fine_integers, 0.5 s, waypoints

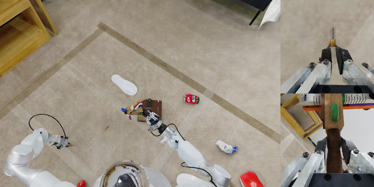R 510 -73 360, 63 72 29, 25 -53 81, 24. L 343 477 49, -1 -35 -94, -100 9 -2, 10. Camera 80 -30 1531, 43 -2 -90, -1 -100 2
51017,-7261,36008,10836,14478,24186,2360,34317,47716,4943,19343,-21206,3648,1001

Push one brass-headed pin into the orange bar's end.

51025,-7264,35997,10842,14478,24192,0,39164,30803,15737,20838,-17635,10665,0
